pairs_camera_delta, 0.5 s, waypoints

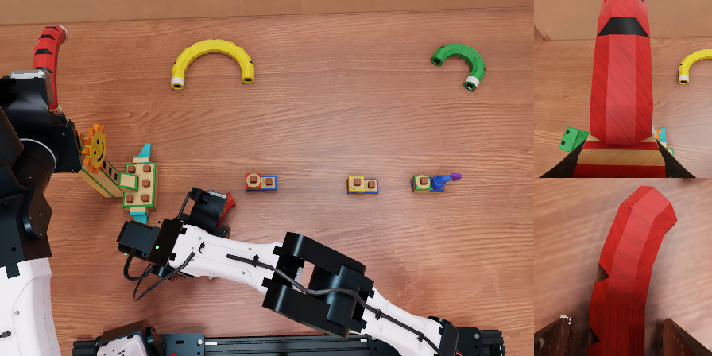R -115 102 910, 15 -15 98, 95 28 -11, 55. L -301 -79 622, -18 -54 82, 98 -8 17, 31. Camera 908, -1 -34 -94

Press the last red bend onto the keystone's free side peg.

R: position x=+2 y=-2 z=+3 rotation rx=+0.7 ry=+1.0 rz=-0.3 grip=-1 | L: position x=+0 y=+0 z=-1 rotation rx=+0.0 ry=+0.0 rz=-0.1 grip=-31
